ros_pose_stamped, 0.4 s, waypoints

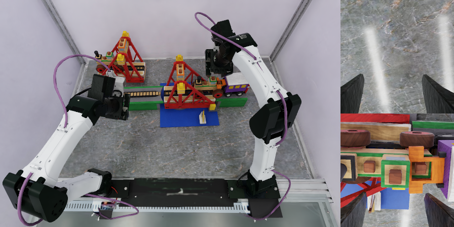R 441 -165 215, 49 4 -87, 4 -100 -2, 55. L 269 234 181, 56 -11 -82, -18 -98 0, 54. Camera -110 4 850, 49 3 -87, 1 -100 -3
right_pose: {position: {x: 0.4406, y: -0.1646, z: 0.2146}, orientation: {x: -0.967, y: -0.018, z: -0.254, w: 0.015}}
right_gripper: {position: 0.0553}
left_pose: {position: {x: 0.2691, y: 0.2337, z: 0.1809}, orientation: {x: 0.951, y: -0.087, z: 0.296, w: 0.028}}
left_gripper: {position: 0.0543}

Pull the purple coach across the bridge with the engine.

right_pose: {position: {x: 0.4513, y: -0.1643, z: 0.1751}, orientation: {x: -0.966, y: -0.016, z: -0.257, w: 0.006}}
right_gripper: {position: 0.0557}
left_pose: {position: {x: 0.2691, y: 0.2337, z: 0.1809}, orientation: {x: 0.951, y: -0.087, z: 0.296, w: 0.029}}
left_gripper: {position: 0.0551}
